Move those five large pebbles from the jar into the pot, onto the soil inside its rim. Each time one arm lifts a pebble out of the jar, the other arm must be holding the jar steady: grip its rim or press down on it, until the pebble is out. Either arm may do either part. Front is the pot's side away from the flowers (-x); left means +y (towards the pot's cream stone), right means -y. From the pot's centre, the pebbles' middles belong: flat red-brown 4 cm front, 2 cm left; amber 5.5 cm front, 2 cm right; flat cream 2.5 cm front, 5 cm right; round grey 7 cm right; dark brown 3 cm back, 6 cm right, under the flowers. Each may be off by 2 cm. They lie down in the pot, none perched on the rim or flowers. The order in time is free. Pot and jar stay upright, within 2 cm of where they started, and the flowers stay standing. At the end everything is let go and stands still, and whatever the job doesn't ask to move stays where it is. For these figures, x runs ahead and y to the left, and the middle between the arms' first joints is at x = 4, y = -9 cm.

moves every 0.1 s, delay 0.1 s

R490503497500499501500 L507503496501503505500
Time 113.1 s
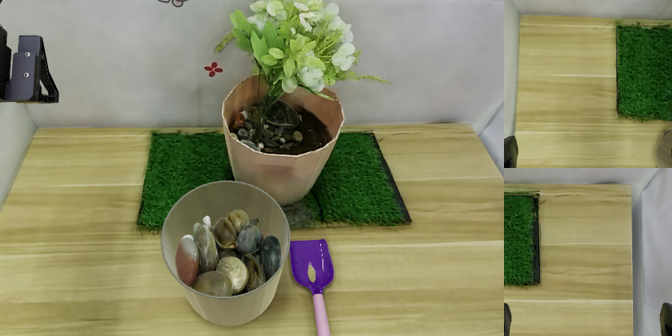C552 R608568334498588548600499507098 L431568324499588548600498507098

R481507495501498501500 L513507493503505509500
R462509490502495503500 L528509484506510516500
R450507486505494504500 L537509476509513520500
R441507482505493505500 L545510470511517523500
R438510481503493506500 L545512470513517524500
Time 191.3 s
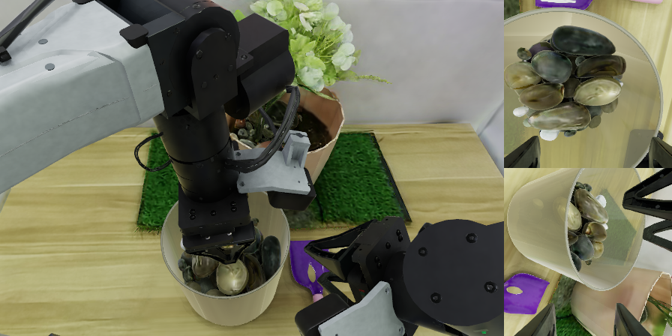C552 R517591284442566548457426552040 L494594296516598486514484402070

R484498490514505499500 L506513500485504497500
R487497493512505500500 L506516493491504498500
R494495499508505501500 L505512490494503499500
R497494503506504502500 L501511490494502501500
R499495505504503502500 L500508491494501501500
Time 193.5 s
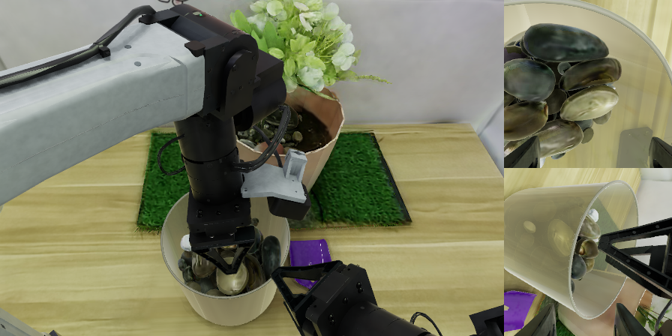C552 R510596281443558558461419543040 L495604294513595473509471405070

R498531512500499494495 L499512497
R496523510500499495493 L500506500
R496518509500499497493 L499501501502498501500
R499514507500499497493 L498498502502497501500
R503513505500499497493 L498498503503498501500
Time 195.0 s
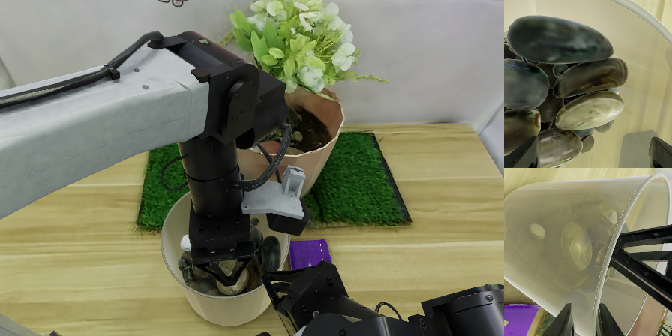C552 R508604285445560558458420542016 L495608293512596473509472404070

hold
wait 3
R501500499500500500495
R500500500500500500495
R501500499500500500495
R501501499499500499495
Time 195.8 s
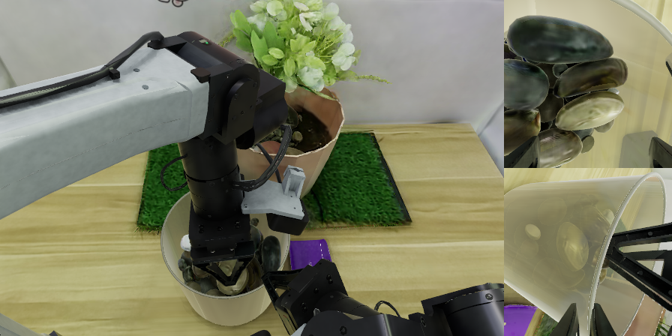C552 R507604285444559558459419542011 L495608293512596473509472404070

R501501499499500499495
R500500499499500500495
R500500499499500500506
hold
hold
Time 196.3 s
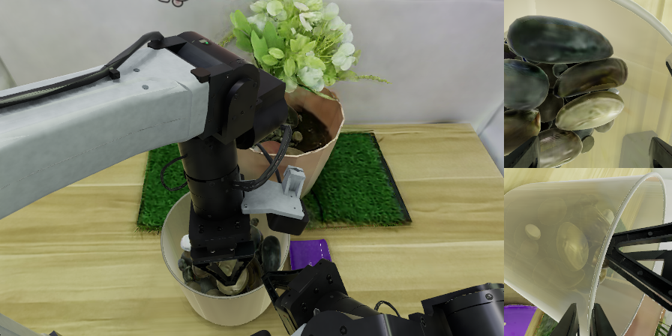C552 R507604285444559558459419542011 L495608293512596473509472404070

hold
L504507500501500499495
L507516499501499498495
L504523494499499500494
L499526486496499503500
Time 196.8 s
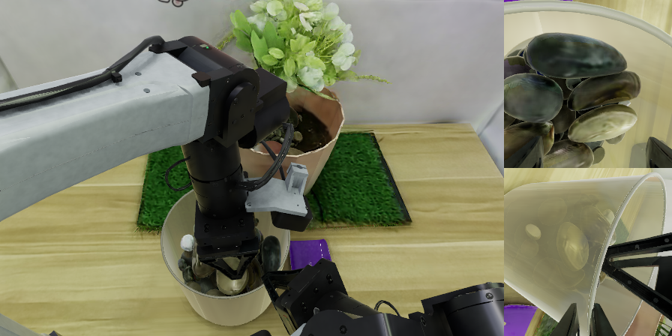C552 R507604285444559558458420542011 L497611295516596478509476403064

L497525484495500504500
L493528483494500506500
L490526485493499508500
L487524487493499509500
L486523489493499510500
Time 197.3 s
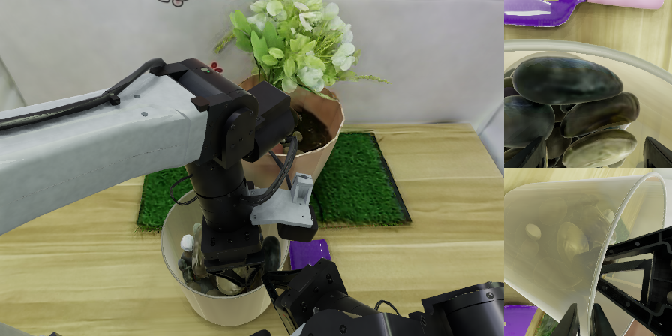C552 R507604285444559558458420542010 L500612293521595479507477403062

L486522491494499510500
L486520494495499510500
L486518495496498510500
L491512498498499507500
L498501500
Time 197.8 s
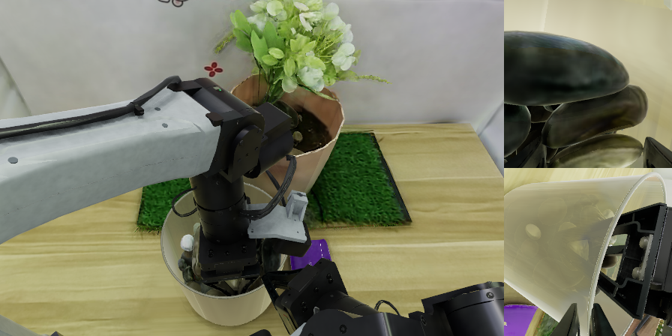C552 R507604285444560558458420543010 L497618291513596474509473404062

hold
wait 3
L499501499499500501495
L499501499499500501495
L500501499499500500490
L500500499499500500490
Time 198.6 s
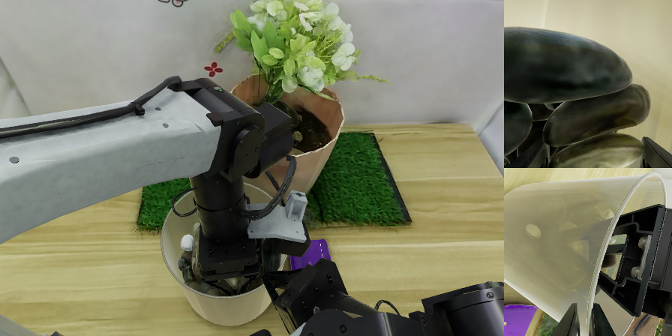C552 R507604285444560558458420543010 L497618291512596475509473404057

L500500499499500499490
L500500499500500499495
L500500499500500500495
L500500500500500500495
L500500500500500500505
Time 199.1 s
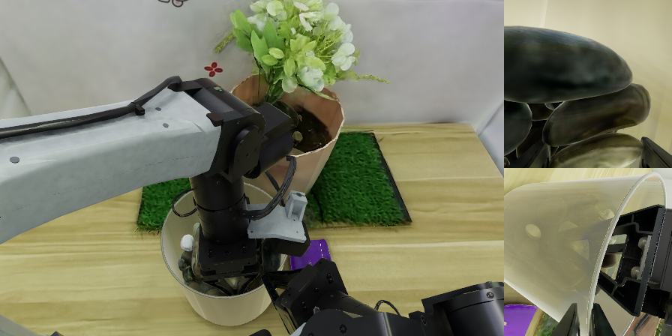C552 R507604285444560558459420543010 L497618291512596475510473404057

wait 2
L499490504501500499500
L498479507502500498500
L498468510503500498500
L504459516507501495500
L511456523515506492500
L514456527521510490500
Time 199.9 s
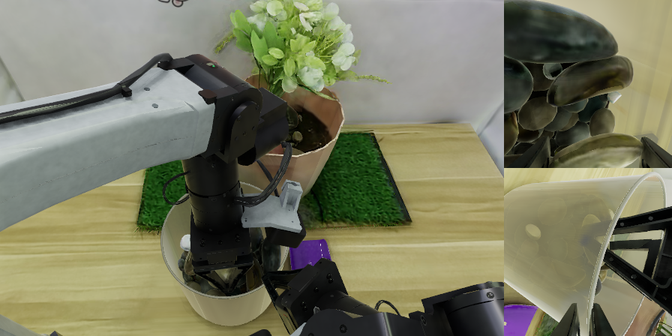C552 R507604285444560558459420543010 L494610293509596475511474404057

L520452532529515488500
L524447534535518487500
L530445534536522490500
L533445534535524494500
L535445535532527498500
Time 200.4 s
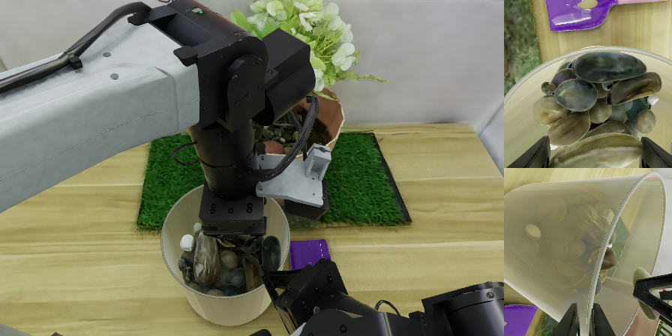C552 R507604285444560558459420543010 L502596304516599506490508401057

L536447537531529502500
L536456543528531507500
L535462547525533511500
L531472551522530512500
L527479550519527512500
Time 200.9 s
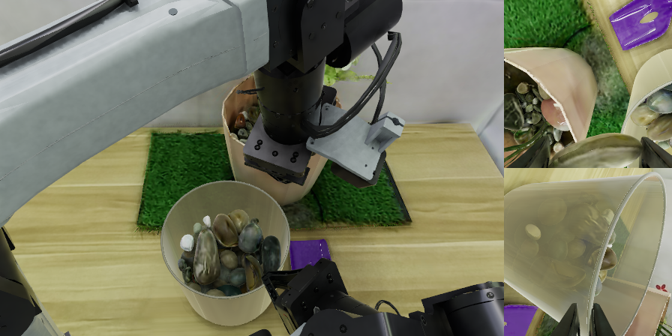C552 R507604285444560558459420543010 L517584321514595529454532417057

L522482541516523510500
L520483534514520507500
L515484525512516504500
L511484518510513502500
L507483512508509500500
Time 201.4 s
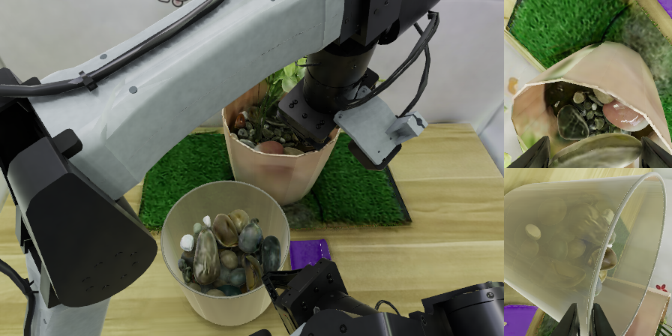C552 R507604285444560558459420543010 L524585333510593537432533435057

L506482509506505498500
L504483507505503497500
L503484505504502496500
L502485504504502496500
L502485504504501496500
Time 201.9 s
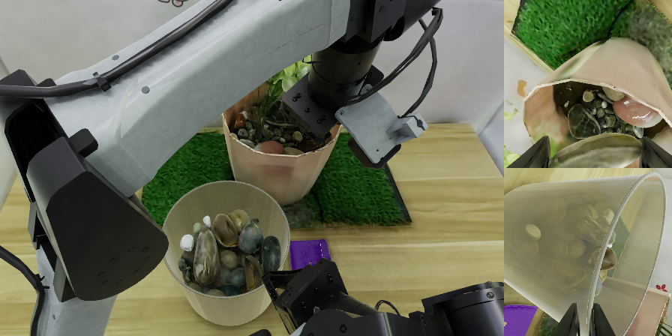C552 R507604285444560558459420543010 L525584334510592538429534438057

L503486503504501496500
L503488502503501497500
L501491501502500498500
L500493501
L499498500
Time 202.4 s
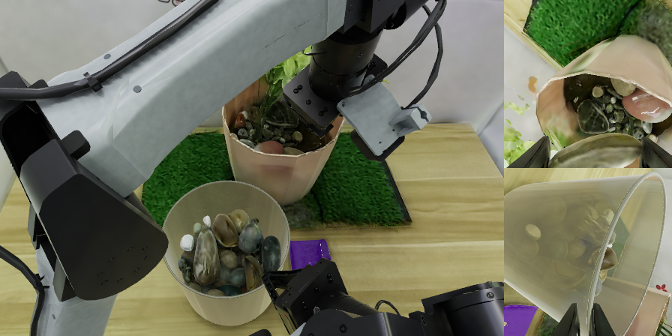C552 R507604285444560558459420543010 L526581335513590541429537440057

hold
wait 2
L500515501496503501500
L501530502492507503500
L499542505489510505500
L499545506487511505500
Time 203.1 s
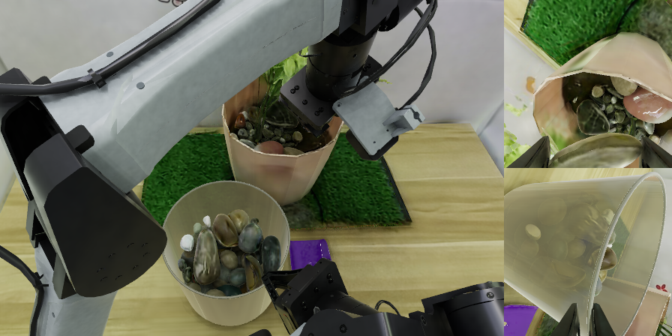C552 R507604285444560558459420543010 L525584337513591539428535441057

L503541508488511504500
L506538509489510503500
L507536507490508503500
L507533505490507502500
L507528505492505502500
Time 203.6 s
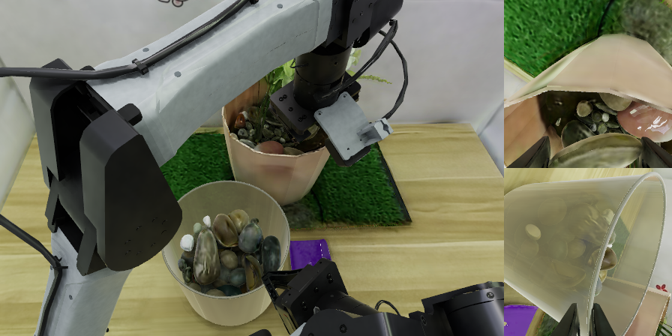C552 R507604285444560558459420543010 L523596342510596528421524444057

L505526505493505502500
L504525503493504502500
L503524503493503502500
L503522503494503502500
L503522502494503502500
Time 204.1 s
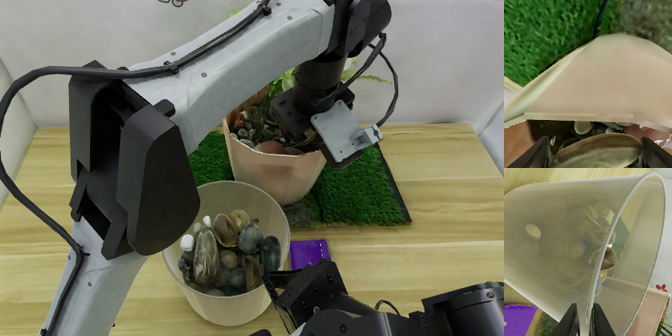C552 R507604285444560558459420543010 L523603346507597523418519445057

L503517500495502501500
L503513498495502500500
L503510497495501500500
L504510496496501500500
L504510497496501499514
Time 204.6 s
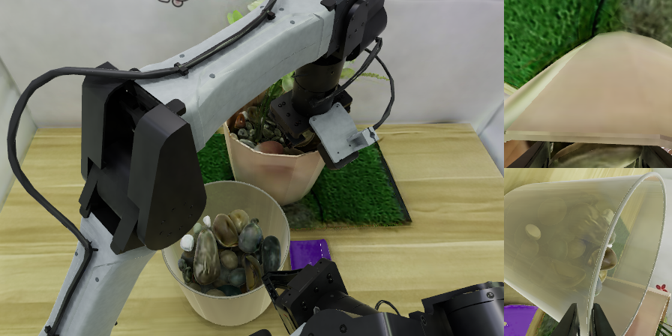C552 R507604285444560558459420543010 L523605346506597522418518446057

L503511495495501500510
L503511495496501500505
L502510497497501500500
L501507497
L500506497
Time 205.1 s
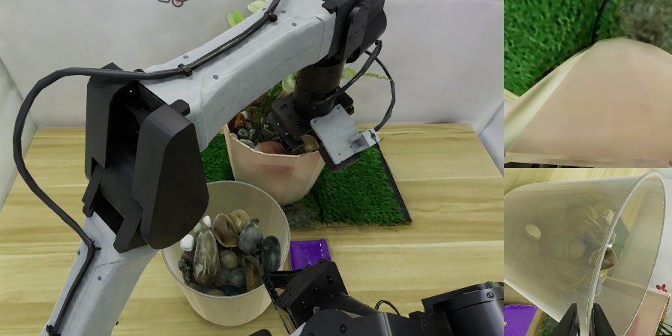C552 R507604285444560558459420543010 L524606346507598519418517446067

L499505499
L499503499
hold
hold
hold
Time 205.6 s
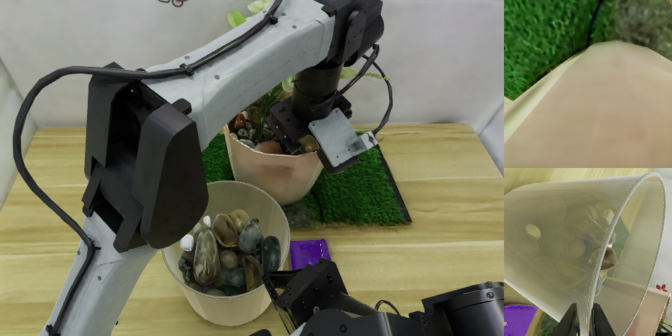C552 R507604285444560558459420543010 L523608345506598518417515446067

hold
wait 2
L501489495503499499500
L501479489505498499500
L500471488507497498500
L500464486508497497500
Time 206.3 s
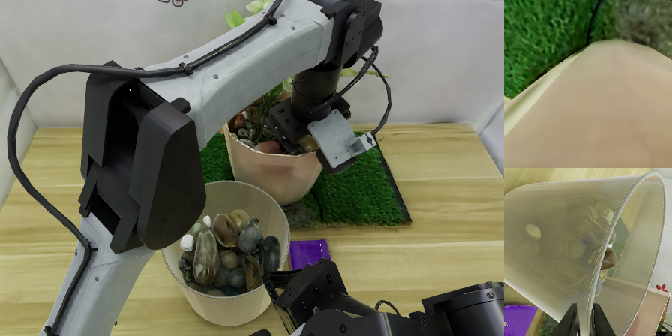C552 R507604285444560558459420543010 L523608345506598520418516445067

L501457483508496495500
L500454483509496494500
L495452483509494494500
L491451483509493495500
L493437485513490492500
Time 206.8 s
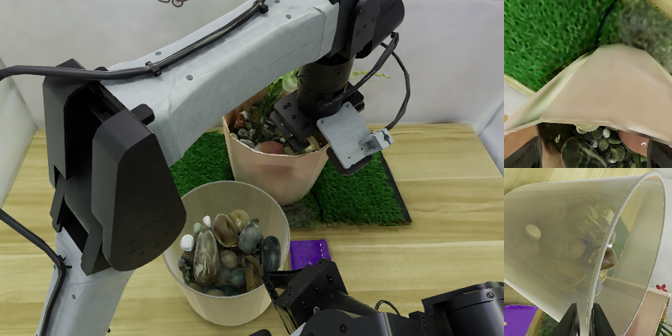C552 R507604285444560558459420543010 L525597340511596527420524446067

L497425488517489488500
L491446475516479488500
L480472461513469488500
L464496450505461489500
L456509452500455488500
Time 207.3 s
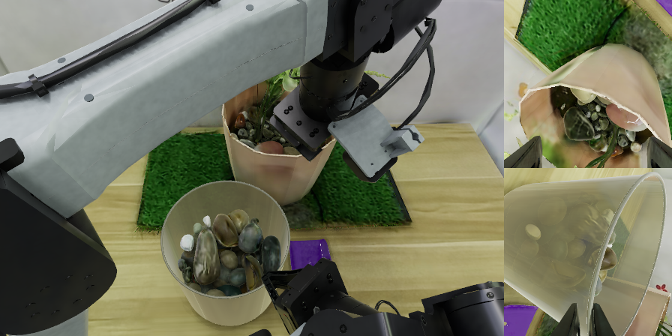C552 R507604285444560558459420543010 L522585327514591540432538437067

L454511460496453486500
L456510464495453483500
L457511472494453482500
L457513478493453482500
L462515484492457484500
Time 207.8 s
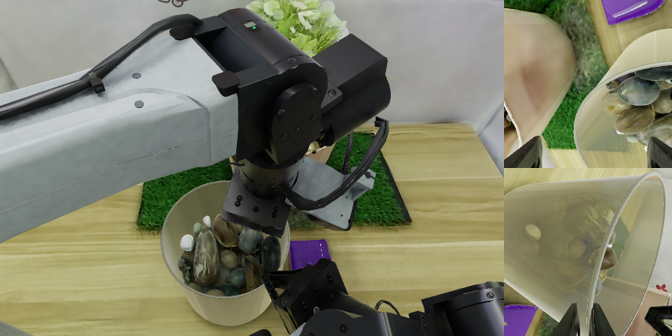C552 R507604285444560558459420543010 L502596307502594534482534408067

L466517489491461486500
L476516494493469488500
L483516497495477491500
L492514503498485493500
L497513507499491496500
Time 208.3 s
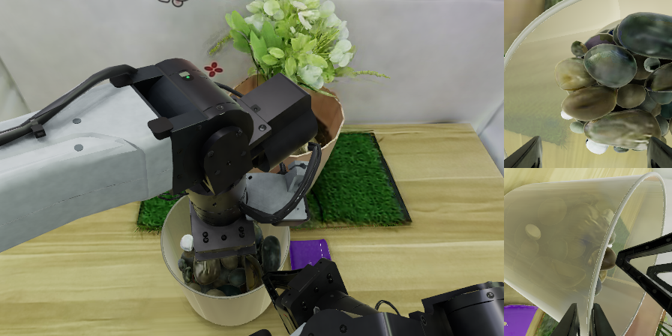C552 R507604285444560558459420543010 L492605304501597525518525405067

L500505506501495497500
L499499504501497498500
L499497503501497499500
L499496503501497499500
L499496504501497499500
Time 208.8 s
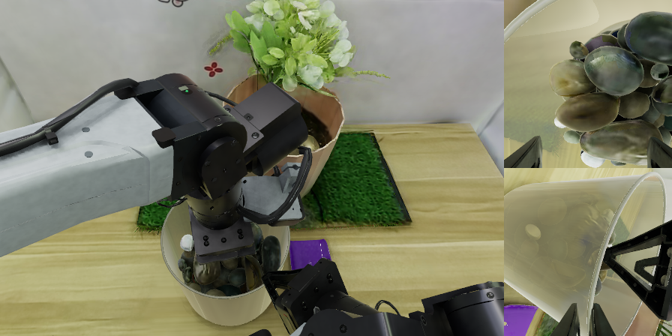C552 R507604285444560558459420543010 L492608305502597524522523405067

L499496504501497499500
L499496503501497499500
L500496502
L501496502
L501496502
L501496502
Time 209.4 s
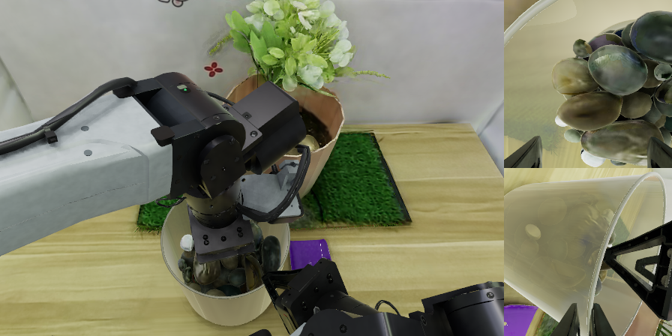C552 R507604285444560558459420543010 L492608305502597524524523406067

L501496502
L501496502
L500498501
hold
hold
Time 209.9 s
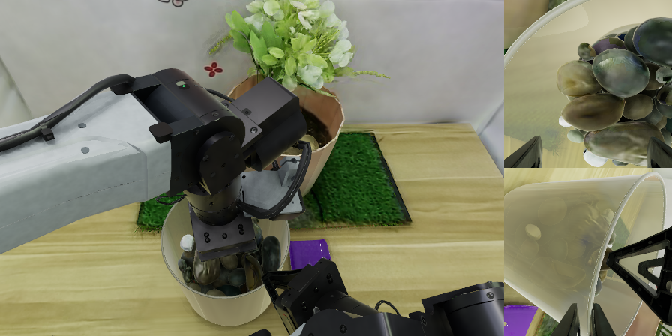C552 R507604285444560558459420543010 L492607306503597525525524406067

hold
L501510503499501501495
L503521507498502501495
L502527508498502501495
L497531503497502502500
L495527498497502502500
L496522497497502502500
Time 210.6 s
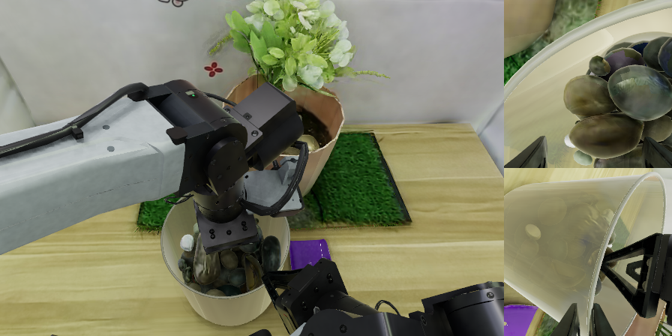C552 R507604285444560558459420543010 L493613310504596526526524407060

L497517496497502502500
L497514496498502502500
L497513496498502502500
L496512496498502502500
L497511497498502502500
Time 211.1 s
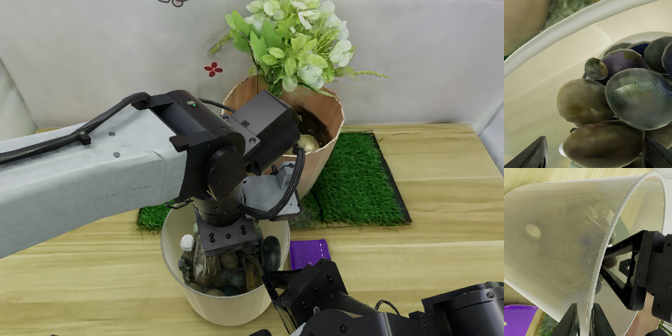C552 R507604285444560558459420543010 L493615310504597525526523406060

L497510497498502502500
L497508498
L498505499
L500503499
hold
